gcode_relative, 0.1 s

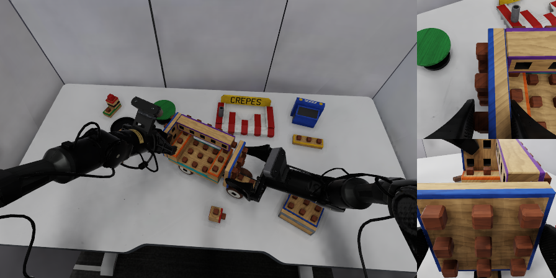R 328 -63 128, 38 89 -24, 92 -39 0, 95. L 389 139 153, 65 -28 -71, -40 -92 0, 27. Camera 20 -8 695, 56 4 -83, 7 -100 0

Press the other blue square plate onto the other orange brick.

T1 G91 G1 X0.0 Y-0.1 Z-0.4 A0.0 B0.0 C0.0 S54.1
T2 G91 G1 X0.0 Y0.0 Z0.0 A0.0 B0.0 C0.0 S0.0
